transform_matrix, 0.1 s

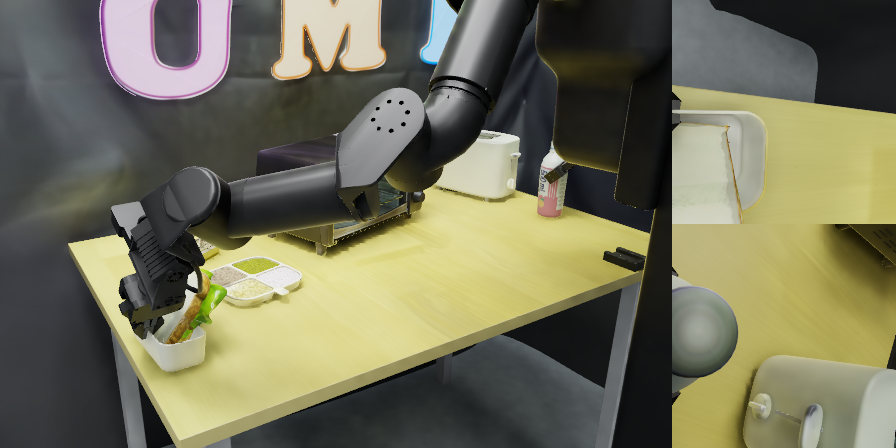R 382 -379 110, 61 36 -70, 50 -86 0, 63. L 259 698 52, 57 4 -82, 8 -100 0, 3. Camera -618 888 533, 80 -49 -34, -53 -85 0
right matrix: 0.608 0.504 0.614 0.382 0.357 -0.864 0.356 -0.379 0.710 0.003 -0.705 0.110; gripper: 0.063
left matrix: 0.818 0.076 0.570 0.259 0.062 -0.997 0.043 0.698 0.571 0.000 -0.821 0.052; gripper: 0.003

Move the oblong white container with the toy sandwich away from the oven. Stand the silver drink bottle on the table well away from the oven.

right matrix: 0.611 0.504 0.611 0.382 0.355 -0.864 0.358 -0.379 0.708 -0.002 -0.706 0.107; gripper: 0.096
left matrix: 0.819 0.076 0.569 0.260 0.063 -0.997 0.043 0.698 0.570 0.001 -0.821 0.047; gripper: 0.019
